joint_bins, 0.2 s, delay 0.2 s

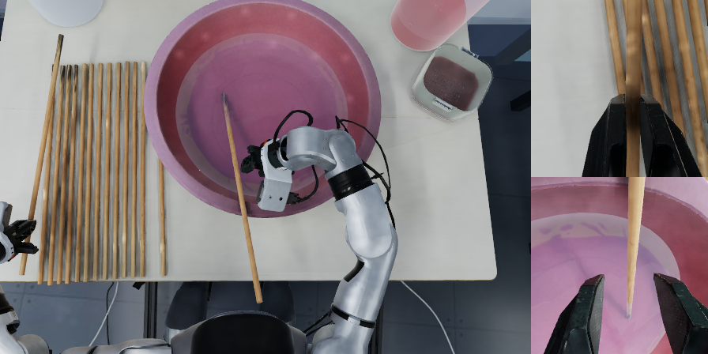R joints -107 -40 88 46 23 -62 74, 320 -21 166, -2 41 -91, 6 91 41, 35. L joints -1 84 6 33 -46 37 -53, 227 432 64, 52 -10 -85, -10 -99 6, 9. Camera 155 4 859, 21 -7 -97, -1 -100 7

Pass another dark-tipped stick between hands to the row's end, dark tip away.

128 129 129 130 128 127 128 111 123 127 125 130 130 136 135 1
